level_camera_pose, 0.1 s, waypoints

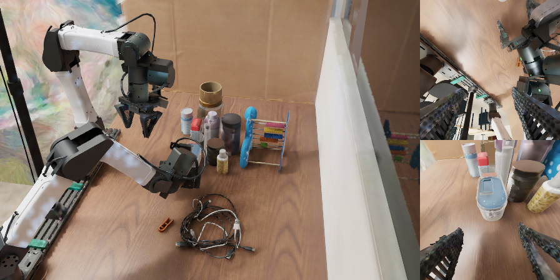R -82 871 1022, 15 49 86, 98 3 -19, 83. L -211 684 996, -8 97 -21, 76 -7 -64, 75. Camera 914, 0 59 81, 100 0 0
R479718506515549586598503481083 L447671499492597479576493436075

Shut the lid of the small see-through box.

R479714504515547587598502482084 L447671499491598480576493435076
